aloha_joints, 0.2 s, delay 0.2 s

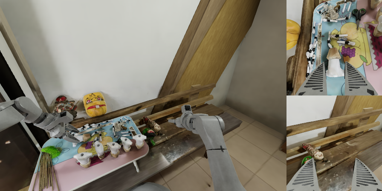R joints -65 1 0 -114 0 -69 -1, 508 -227 65, 76 0 -65, -1 -100 -1, 119. L joints 66 69 6 -90 -4 19 -66, 376 436 61, 34 -28 -90, -89 -41 -21, 60. Base. Camera -120 23 640, 87 0 -50, 0 -100 0
[1.157, 1.200, 0.111, -1.570, -0.064, 0.335, -1.153, 0.50, -1.140, 0.019, 0.000, -1.991, -0.002, -1.213, -0.016, 0.99, 0.000, 0.000, 0.000]

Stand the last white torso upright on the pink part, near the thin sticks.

[1.109, 1.203, 0.199, -1.544, -0.085, 0.327, -1.108, 0.50, -1.140, 0.019, 0.000, -1.991, -0.002, -1.213, -0.016, 0.99, 0.000, 0.000, 0.000]
